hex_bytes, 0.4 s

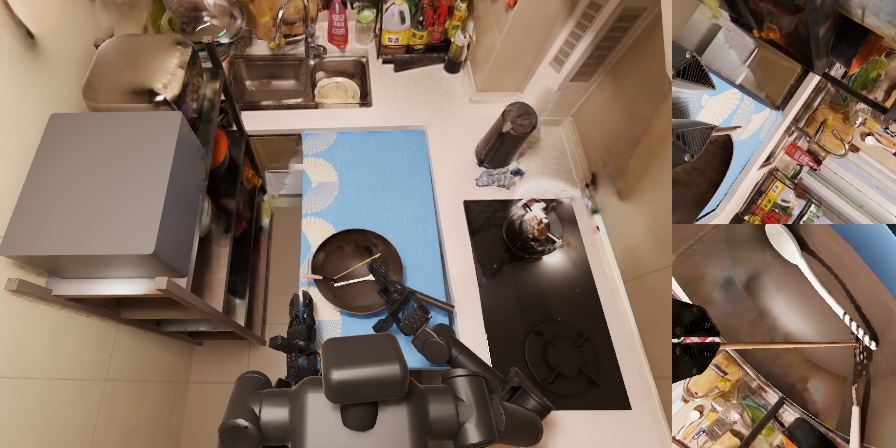R 107 1191 379, -42 39 82, -73 -68 -5, 5. L -124 1207 275, -7 17 98, 82 -55 15, 33. Camera 1350, -1 92 40, 100 1 0

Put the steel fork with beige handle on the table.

800800800800800800FFF8488E98447598D4720AED
